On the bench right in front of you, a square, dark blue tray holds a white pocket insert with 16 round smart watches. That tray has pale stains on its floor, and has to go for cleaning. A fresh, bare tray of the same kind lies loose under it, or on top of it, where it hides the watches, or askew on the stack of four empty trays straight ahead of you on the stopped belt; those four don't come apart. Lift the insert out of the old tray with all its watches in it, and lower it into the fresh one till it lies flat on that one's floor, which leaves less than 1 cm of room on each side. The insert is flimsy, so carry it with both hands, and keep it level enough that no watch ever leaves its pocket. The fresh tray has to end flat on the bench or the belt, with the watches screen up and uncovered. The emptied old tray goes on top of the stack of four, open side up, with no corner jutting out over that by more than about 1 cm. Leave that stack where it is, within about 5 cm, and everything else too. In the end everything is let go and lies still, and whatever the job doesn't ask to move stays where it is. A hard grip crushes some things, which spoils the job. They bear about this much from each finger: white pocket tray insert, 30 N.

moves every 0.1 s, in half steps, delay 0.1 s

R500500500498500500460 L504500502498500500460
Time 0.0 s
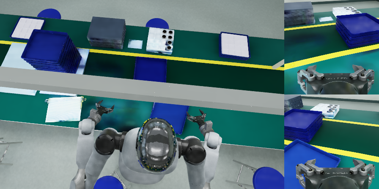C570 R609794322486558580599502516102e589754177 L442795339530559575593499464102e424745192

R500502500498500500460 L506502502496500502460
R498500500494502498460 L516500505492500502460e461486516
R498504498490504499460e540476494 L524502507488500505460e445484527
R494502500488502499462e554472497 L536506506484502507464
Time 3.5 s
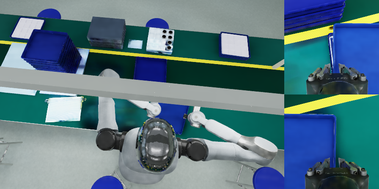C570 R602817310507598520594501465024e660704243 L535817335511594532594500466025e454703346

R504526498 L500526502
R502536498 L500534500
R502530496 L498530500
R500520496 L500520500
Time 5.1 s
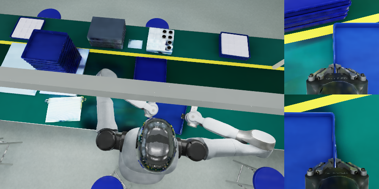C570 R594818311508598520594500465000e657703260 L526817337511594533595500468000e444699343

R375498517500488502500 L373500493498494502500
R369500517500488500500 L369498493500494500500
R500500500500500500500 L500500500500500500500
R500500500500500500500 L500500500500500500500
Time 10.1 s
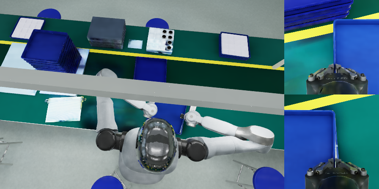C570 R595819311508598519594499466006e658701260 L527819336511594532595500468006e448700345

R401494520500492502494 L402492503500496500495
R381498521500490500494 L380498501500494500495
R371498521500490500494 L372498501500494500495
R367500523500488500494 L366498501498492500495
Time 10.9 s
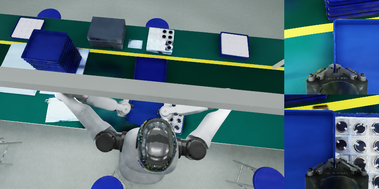C570 R545818320506598520597499476005e624707317 L475818339508594533597500477004e398691313

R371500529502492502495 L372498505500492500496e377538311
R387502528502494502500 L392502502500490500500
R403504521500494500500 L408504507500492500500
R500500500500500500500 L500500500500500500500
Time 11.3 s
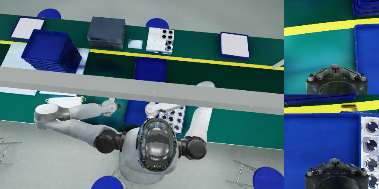C570 R522819325504598520598499482000e605711328 L451818339505594533598501480000e380697284

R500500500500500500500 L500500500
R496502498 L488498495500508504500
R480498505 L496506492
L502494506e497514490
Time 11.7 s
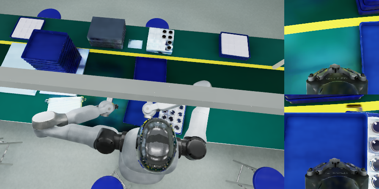C570 R522819324504598520598500482000e601712329 L451818339505594533598501480000e377700276

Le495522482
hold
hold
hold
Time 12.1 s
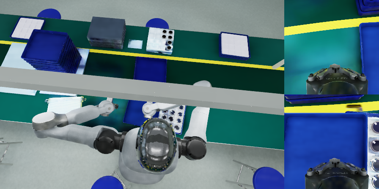C570 R522819325504598520598500482000e601712329 L451818339505594533598501480000e377702275

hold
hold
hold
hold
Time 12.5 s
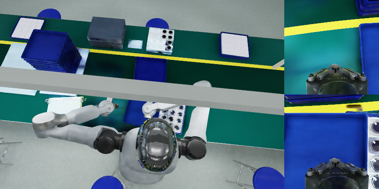C570 R522818325504598520598499482000e601712329 L451818339506594533598501480000e377702275

hold
R504496500500500500524 L502500500500500500524
R506490500500500500524 L504500500498500500524
R524480495500502496519 L526496499498500496519
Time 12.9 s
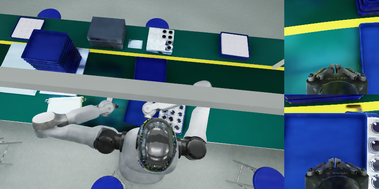C570 R523818325505598520598499481018e603711329 L451818339506594532598501480019e378699279

R541474490500502494506 L546494501500502492505
R565472488497504490500 L572500498497504488500
R583472483497504488500 L590508495495504486500
R579484486497504490500 L584516495497504488500
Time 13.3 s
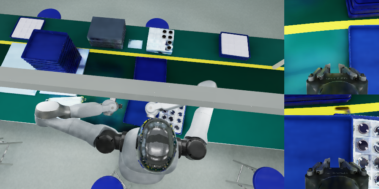C570 R533813323511598518598493479023e608707327 L463818338513594531598494479023e383693291

R571498484497504490500 L570524498497504490500
R545508489498502492500 L544528500498502494500
R524512493 L522528503
R510512497 L506520502
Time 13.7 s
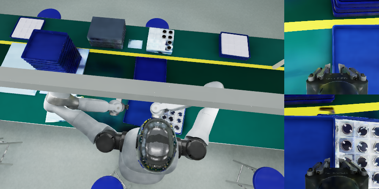C570 R545813321517597517596487477023e614704324 L476822338519594529597487477023e391691307

R506512496e494494504 L500510502e500506502
R502506498e492492504 L500502504e496504496
L498502504
L498500504
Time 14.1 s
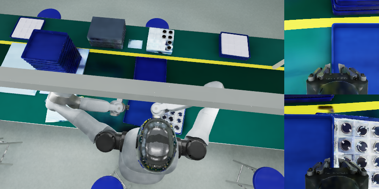C570 R546814320517597516597487477023e614703324 L476824337519594529597487478023e393693310

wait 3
R498508500 L500508502
R498516500 L502516502
R500530498 L502528502
R502538498 L500534502
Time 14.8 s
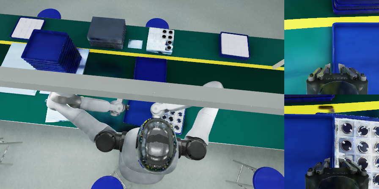C570 R545817321517597517597488477023e613705325 L477827338519594529597487478023e394694311

R502530496 L498528500
R500518498 L500518500
R500510500500500500476 L502508502500500498477
R500504498500500500476 L502504500500500498477
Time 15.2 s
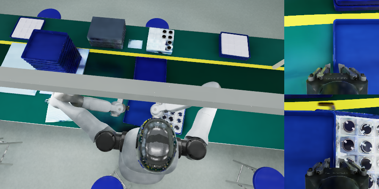C570 R546822321517597517597487477014e612707325 L477831338519594529597487478014e396696314

R500502498500500500486 L500502500500500500487
R496500498500500500494 L502500498
R498494498502500508494 L500476498502500508500
R498490498505500516494 L498452498503500514495
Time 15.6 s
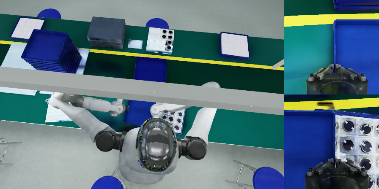C570 R545822321515597517597489477006e614707324 L475830338517594530597490478006e395694313

R488480497505500518494 L490432499505500516495
R472474498505498516494 L474428497505500516495
R438476501503496510494 L442450493502498508495
R410482505500494502494 L413474493502496500495e407522347
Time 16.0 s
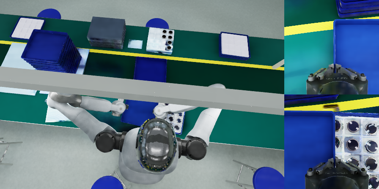C570 R539817321504598521597500478006e615707323 L468817338507594532598500478006e390694302

R396496510500494500494 L399496494500492500495e403566307
R398506512500494500494 L400504496500492500496
R424526510 L428524498500494498495
R452542507e453548511 L456544500500494498495
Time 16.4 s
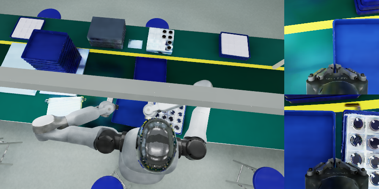C570 R520819323504598521598500482006e600712330 L449819337506594533598500482006e377704273

R474552501e474548501 L478548501
R490554497 L494554494
R496538498 L500536498
R496520498 L500518496
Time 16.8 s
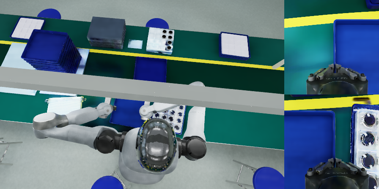C570 R517828323504598521598500481006e595719331 L446828337505594533598500483006e378701277

R498508500 L502508496
hold
hold
hold
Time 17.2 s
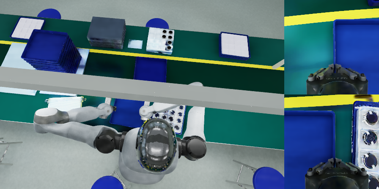C570 R517829323504598521598500481006e594720330 L446829337505594533598500483006e379698282

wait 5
R498502500 L502502500
R498506500 L502506500
R498508500 L502506500
R498506500 L502506500
R498502500500498500518 L502502500500500500520
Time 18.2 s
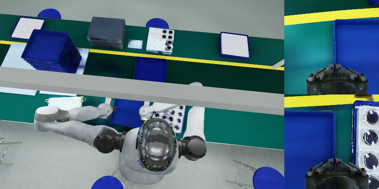C570 R517831323504598521598500481006e594721330 L446831337505594533598500483006e379698284

R498500500500498500518 L502500500500500500519
R500496498500498500515 L500496500502500500515
R502492498500500500505 L496494502502500500505
R502484496 L496486502
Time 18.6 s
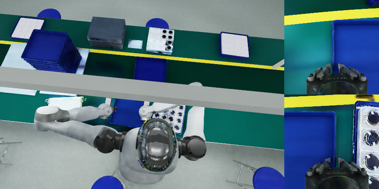C570 R516830324503598521598500482023e594720330 L446830336506594533599500483024e379700280

R504478496 L496478504
R508470496498500500490 L504472504504502500489
R512466493498498500490 L510468505506504500489e490572400
R522470491496496500492 L526470507514510495492
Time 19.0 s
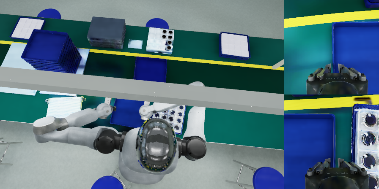C570 R517825323503598521598501482015e597717330 L447825336507594534598500481015e376708266

R529474486492494502500 L535472510522516495500
R543482482490490503500 L550486497526522491500e500498464
R553486479490488503500 L564490502531528488500e499484488
R565494472488484503500 L574498498529534486500
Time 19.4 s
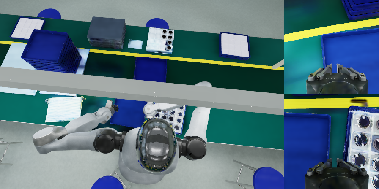C570 R524821321500599515599502489013e607713327 L458820339520584551593499464013e376713258

R572496470490480503500 L582502497529538484500
R580498469492476502500 L582508499525542485500
R584500465494472502500 L586510503521546487500
R590500463498468502500 L589506511519548489500
